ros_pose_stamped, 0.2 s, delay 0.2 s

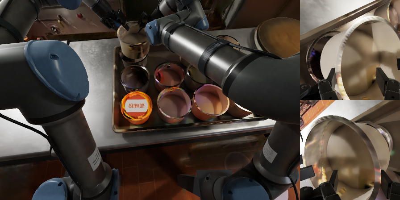R 693 17 249, 18 53 -83, -25 -79 -56, 63. L 728 128 253, 1 -56 -83, -37 -77 52, 62. Camera 78 -4 766, 44 0 -90, -1 -100 0
right_pose: {position: {x: 0.6931, y: 0.0167, z: 0.2493}, orientation: {x: -0.944, y: 0.150, z: -0.052, w: 0.290}}
right_gripper: {position: 0.0625}
left_pose: {position: {x: 0.7281, y: 0.1275, z: 0.2531}, orientation: {x: 0.938, y: -0.180, z: 0.060, w: 0.289}}
left_gripper: {position: 0.0616}

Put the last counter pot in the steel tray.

right_pose: {position: {x: 0.6951, y: -0.0066, z: 0.2552}, orientation: {x: -0.940, y: 0.163, z: -0.060, w: 0.294}}
right_gripper: {position: 0.0612}
left_pose: {position: {x: 0.7326, y: 0.0954, z: 0.2516}, orientation: {x: 0.934, y: -0.193, z: 0.052, w: 0.295}}
